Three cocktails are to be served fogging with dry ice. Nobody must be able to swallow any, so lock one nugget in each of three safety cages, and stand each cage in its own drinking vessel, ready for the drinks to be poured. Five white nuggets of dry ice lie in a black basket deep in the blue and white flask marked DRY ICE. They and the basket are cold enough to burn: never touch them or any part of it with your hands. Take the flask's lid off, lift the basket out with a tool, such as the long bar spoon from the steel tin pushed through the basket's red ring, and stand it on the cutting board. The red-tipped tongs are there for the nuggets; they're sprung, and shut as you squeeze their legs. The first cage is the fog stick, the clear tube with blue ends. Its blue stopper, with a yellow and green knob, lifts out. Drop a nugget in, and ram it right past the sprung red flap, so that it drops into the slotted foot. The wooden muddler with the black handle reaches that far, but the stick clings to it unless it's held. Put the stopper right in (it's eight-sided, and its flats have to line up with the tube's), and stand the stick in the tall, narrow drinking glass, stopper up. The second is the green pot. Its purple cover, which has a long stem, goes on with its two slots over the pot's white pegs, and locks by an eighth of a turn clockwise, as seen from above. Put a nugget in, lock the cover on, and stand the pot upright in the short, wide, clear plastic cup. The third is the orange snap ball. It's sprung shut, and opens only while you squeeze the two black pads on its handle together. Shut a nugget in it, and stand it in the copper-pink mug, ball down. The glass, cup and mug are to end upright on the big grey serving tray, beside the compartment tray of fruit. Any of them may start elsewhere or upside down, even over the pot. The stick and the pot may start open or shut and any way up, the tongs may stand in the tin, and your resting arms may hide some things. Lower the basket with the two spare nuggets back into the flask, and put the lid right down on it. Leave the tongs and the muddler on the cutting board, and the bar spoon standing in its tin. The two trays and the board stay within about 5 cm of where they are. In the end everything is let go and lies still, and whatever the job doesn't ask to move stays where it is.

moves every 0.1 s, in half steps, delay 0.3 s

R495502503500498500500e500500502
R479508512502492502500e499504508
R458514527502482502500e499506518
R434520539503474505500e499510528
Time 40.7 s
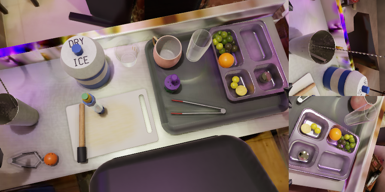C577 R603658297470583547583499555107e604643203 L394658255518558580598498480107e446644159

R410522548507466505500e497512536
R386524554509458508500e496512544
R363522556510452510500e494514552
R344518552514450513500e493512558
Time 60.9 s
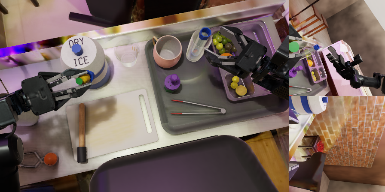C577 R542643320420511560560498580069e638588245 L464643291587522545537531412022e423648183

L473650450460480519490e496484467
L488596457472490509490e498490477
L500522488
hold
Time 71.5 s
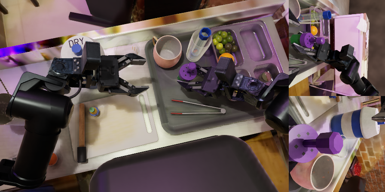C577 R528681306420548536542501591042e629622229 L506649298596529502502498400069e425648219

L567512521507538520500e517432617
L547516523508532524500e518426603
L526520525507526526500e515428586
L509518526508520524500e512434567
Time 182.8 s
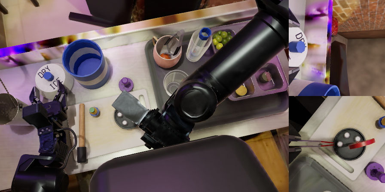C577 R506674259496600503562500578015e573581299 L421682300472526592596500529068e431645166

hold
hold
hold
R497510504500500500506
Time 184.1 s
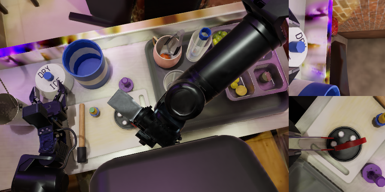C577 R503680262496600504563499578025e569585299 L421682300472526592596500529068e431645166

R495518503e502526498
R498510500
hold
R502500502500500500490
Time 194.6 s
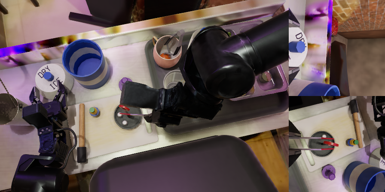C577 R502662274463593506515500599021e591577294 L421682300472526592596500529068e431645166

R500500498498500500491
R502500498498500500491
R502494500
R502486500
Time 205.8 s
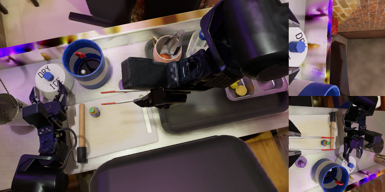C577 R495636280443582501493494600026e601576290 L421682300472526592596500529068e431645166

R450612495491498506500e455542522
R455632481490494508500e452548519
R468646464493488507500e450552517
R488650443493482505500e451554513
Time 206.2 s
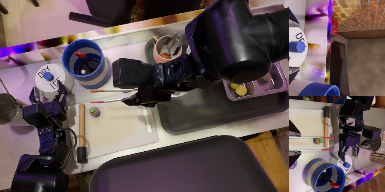C577 R484650283436577499494496600026e595581293 L421682300472526592596500529068e431645166

R504644423493476505500e454552508
R520628414495474505500e458548504
R531606412495474503500e465542502
R532580425494478501500e474532499
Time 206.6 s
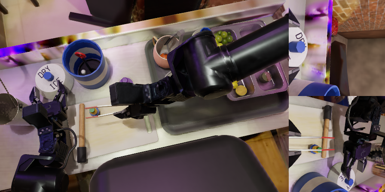C577 R478677274431572489482498598026e586590295 L421682300472526592596500529068e431645166

R523548451496486499500e484520499
R512522480e494508499
R503504494
hold
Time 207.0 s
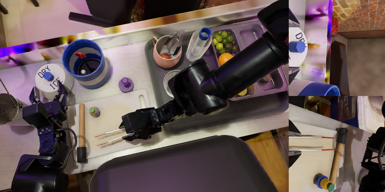C577 R483693260432570477468500595026e581597296 L421682300472526592596500529068e431645166

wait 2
R500514498
R500524498
R503526496
R503524496
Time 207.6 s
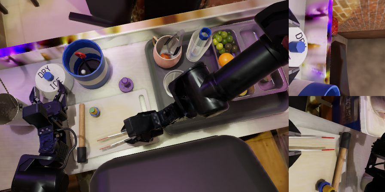C577 R483694260432570477467500594026e580598296 L421682300472526592596500529068e431645166

R501524496
R501520496
R501512496
R500506498
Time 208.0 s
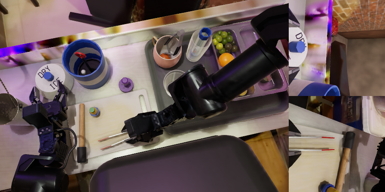C577 R484699259432570477467500594026e579601295 L421682300472526592596500529068e431645166

R502504498500500500530
R502504498500500500530
R502504498500500500520
R502504500500500500505
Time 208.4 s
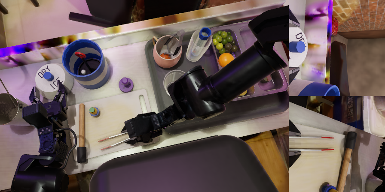C577 R483699259432569477467500594035e579602295 L421682300472526592596500529068e431645166

R502504500
hold
hold
R502488500
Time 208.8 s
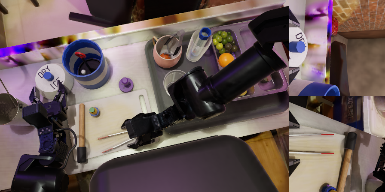C577 R484700259432569476467500594054e579601295 L421682300472526592596500529068e431645166

R502472500
R499454504500500500516
R497446506500500500516
R497464506502500500511
R499486506
hold
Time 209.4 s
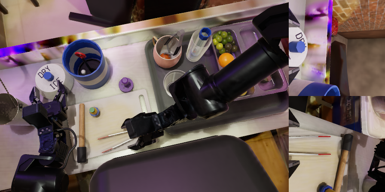C577 R484693258432570476467501594067e580598295 L421682300472526592596500529068e431645166

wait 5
L496506511500500500492
L492512521500500500492
L494510519502502498494
L494508521
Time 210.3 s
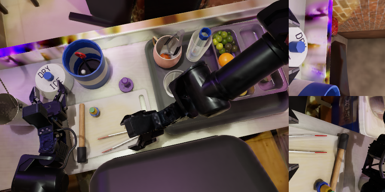C577 R484691259432570476467500594069e581596296 L420682300472526592596500529066e431645167

L492512523
L493512527
L493512527
L493512527
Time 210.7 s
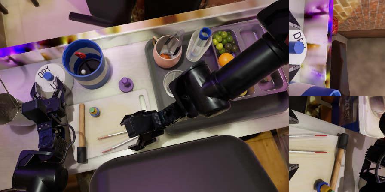C577 R484691259432570476467500594069e581596296 L419685304473526593596500528061e430647171

L493512527
L495510526
L499504516
L501500508
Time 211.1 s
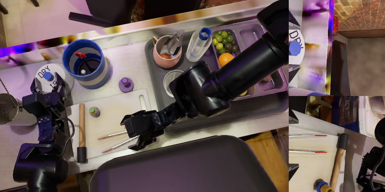C577 R484691259432570476467500594069e581596296 L417688309473526593596500528061e431649175

hold
L502500502500500500460
L502500500500500500460
L502500500500500500460
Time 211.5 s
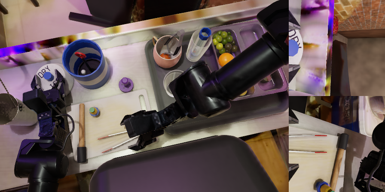C577 R484691259432570476467500594069e581596296 L417688311473526593596500528061e431650177

L500500502500500500478
L500500502500500500482
L500500500500500500482
L500500500500500500482
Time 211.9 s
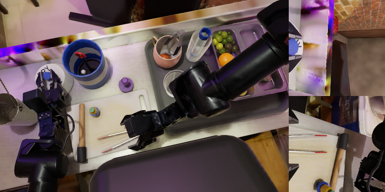C577 R484691259432570476467500594069e581596296 L417688311473526593596499528028e431650177

L500492502
L500486502
L500462500
L498442500
L498442502
L498454502
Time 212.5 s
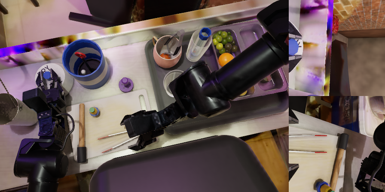C577 R484691259432570476467500594069e581596296 L417686311473527592596499528028e430650177

L498476500
L498488500
hold
hold
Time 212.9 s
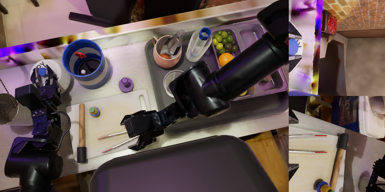C577 R484691259432570476467500594069e581596296 L417677311473526593596499528028e428648176

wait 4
L497478504506500501490e488496500
L494418509518504503490e460480497
L502344513534510504490e423460496
L519290508544514502490e398438499
L546274494545520498490e387422505
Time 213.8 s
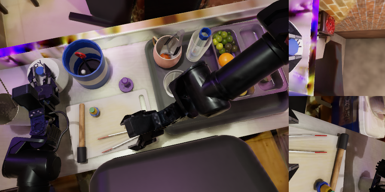C577 R484691259432570476467500594069e581596296 L416671312473521594596498528028e423645175

L571286481542526494490e392410512
L581322470532526490490e407410517
L575372467521524488490e430424517
L551428477510516492490e459450513
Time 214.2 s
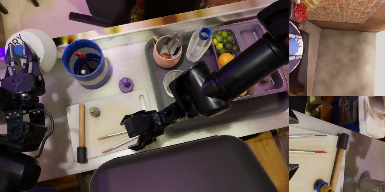C577 R484691259432570476467500594069e581596296 L423627311485491598598489514028e405633176

L520474490503506496490e485480505
L505494497
hold
hold
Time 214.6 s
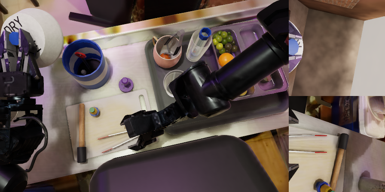C577 R484691259432570476467500594069e581596296 L434609307495482598598482502028e394622179

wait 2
L504502503500502502490e502502500
L512512512498508510490e506510503
L524528525495514517490e513522506
L528542534490518523490e518532512
L535558539485524524490e523538517
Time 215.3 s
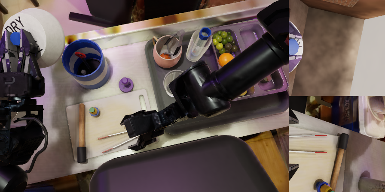C577 R484691259432570476467500594069e581596296 L436610307499483599599484499028e394623179

L535572541481528523490e527542521
L534582537476528520490e530544526
L533586532472528517490e531544530
L530582526473528513490e530540534
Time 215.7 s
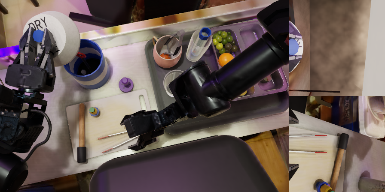C577 R484691259432570476467500594069e581596296 L444623314519495598598500481028e398629182

L525574517474526507490e526534533
L523564510475522503490e523528531
L517548507482516501490e520522526
L511526504490508500490e513514517
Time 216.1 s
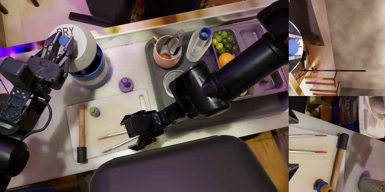C577 R484691259432570476467500594069e581596296 L451641318539517590591504459028e404637187

L506512503e505506507
hold
hold
hold
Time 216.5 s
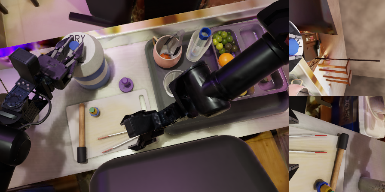C577 R484691259432570476467500594069e581596296 L453647319546526585588501453028e407640191

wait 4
L500504500
L498510500
L500520500498500498490
L500528498
L500526498
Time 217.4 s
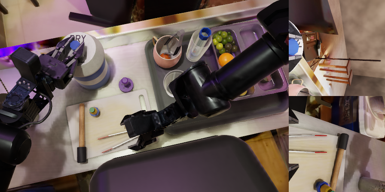C577 R484691259432570476467500594069e581596296 L453648319546526585588501453028e407640191

L500522498
L501524496
L501522496
L501522494
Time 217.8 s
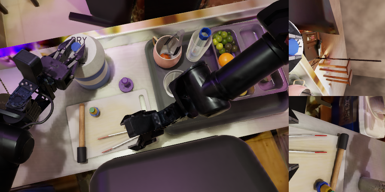C577 R484691259432570476467500594069e581596296 L453651319546525585588500453028e408641190

L501522494496500501519
L501522494496500501519
L501514494496500499516
L498506498498500500505
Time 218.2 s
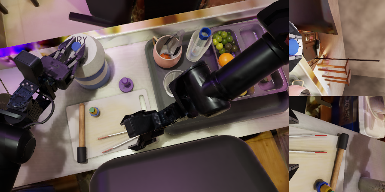C577 R484691259432570476467500594069e581596296 L453652320546524585588500453030e408641190

L498506498
L498504498
L498504498
L498504498
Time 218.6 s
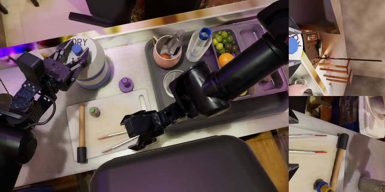C577 R484691259432570476467500594069e581596296 L454654319546525585588499453046e408641189

L494490491
L489478482
L488456477
L490444478
L514434499506510509524
L539434517514518515524
L543446522512518512516
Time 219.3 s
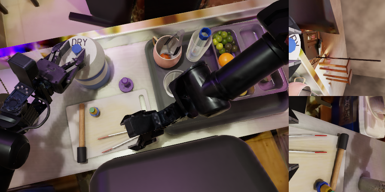C577 R484691259432570476467500594069e581596296 L452646315546526585588498452046e406639190

L534462516508514510500
L517482509505506505500
L506496503
hold
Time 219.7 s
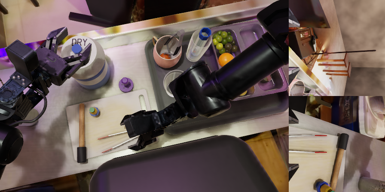C577 R484691259432570476467500594069e581596296 L459635319553524581582509443069e403637195

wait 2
R502498509500504502500e509500498
R513492537501512508500e532494494
R529484575503524515500e562488485
R553476611507538520500e588482474
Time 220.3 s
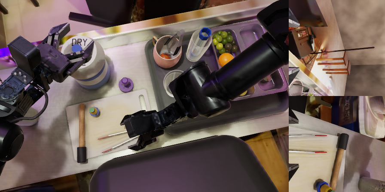C577 R484691260432569477468500595069e584595295 L460635319554523581582510443069e402637197

R574462630507546526500e605478460
R597450636507550530500e616476446
R614438631508552532500e619478430
R627430617510554534500e613482419
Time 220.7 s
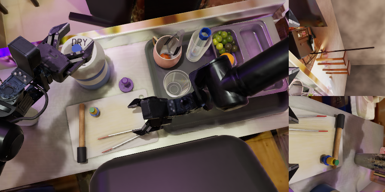C577 R492684278418557496491493599069e597593290 L460635319554523581582510443069e402637197

R631426595510552534500e600486411
R629428571511546530500e586490410
R615436550509540526500e568494419
R590450531506530521500e547498435
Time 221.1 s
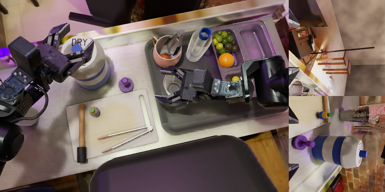C577 R515669302411534531529490595069e618589276 L460635319554523581582510443069e402637197

R554470514504518513500e528500458
R523490506501508504500e512500482
R506498501
hold
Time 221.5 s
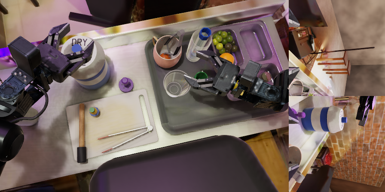C577 R533658309416518551550492586069e629588264 L460635319554523581582510443069e402637197

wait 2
R508500510501504504500e497504504
R532500538502514511500e492516511
R557506564503526517500e487530514
R574508571504532521500e483540515
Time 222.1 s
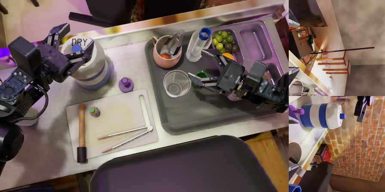C577 R534657310417516553552492585069e630589263 L460635319554523581582510443069e402637197

R573514556504530521500e484544511
R553514534501520514500e489534506
R521514510499508504500e495516503
R502508498
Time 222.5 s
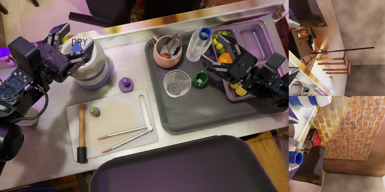C577 R548655324428501570570498572069e628594264 L460635319554523581582510443069e402637197

R496504497
hold
hold
hold
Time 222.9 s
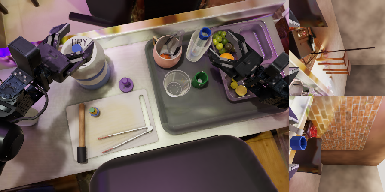C577 R550657325431500572572500569069e627597265 L460635319554523581582510443069e402637197

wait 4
R492502509500500500492
R485504516500498500492
R483504517500500500494
R485506514
R488508512
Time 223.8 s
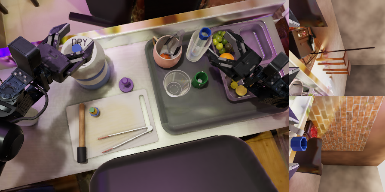C577 R549658327430500572572500570064e626597266 L460635319554523581582510443069e402637197

R488506512
R490504512
R490506512
R490506508
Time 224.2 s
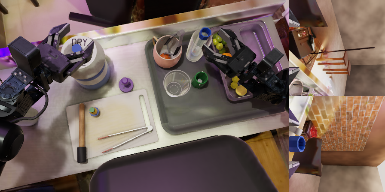C577 R546659329431500572572500569062e623599269 L460635319554523581582510443069e402637197

R492504509
R494504509
R495502505
R495504503
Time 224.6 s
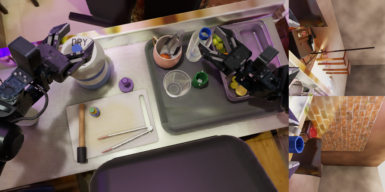C577 R544659331431500572572500569062e622599271 L460635319554523581582510443069e402637197

R497504506
R497504508
R497502506
R495502503
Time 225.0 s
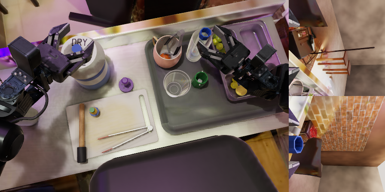C577 R543660332431500572572500569062e621600272 L460635319554523581582510443069e402637197

R495502505
R497504506
R497504506
R497502504
